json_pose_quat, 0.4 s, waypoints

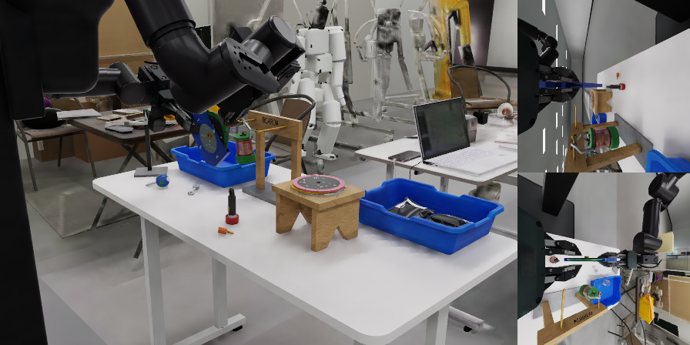R 368 -37 283, -1 75 -67, 100 2 1, 23. L 365 87 240, 2 -91 -41, 100 2 0, 12. Camera -436 -1059 540, 64 71 -30, 75 -67 -1
{"right": {"position": [0.368, -0.037, 0.283], "rotation": [0.289, -0.639, -0.652, -0.289], "gripper": 0.023}, "left": {"position": [0.365, 0.087, 0.240], "rotation": [0.388, 0.588, 0.599, -0.382], "gripper": 0.012}}

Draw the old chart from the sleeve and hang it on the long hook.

{"right": {"position": [0.366, -0.025, 0.274], "rotation": [0.291, -0.637, -0.653, -0.290], "gripper": 0.022}, "left": {"position": [0.365, 0.088, 0.239], "rotation": [0.389, 0.586, 0.598, -0.384], "gripper": 0.000}}
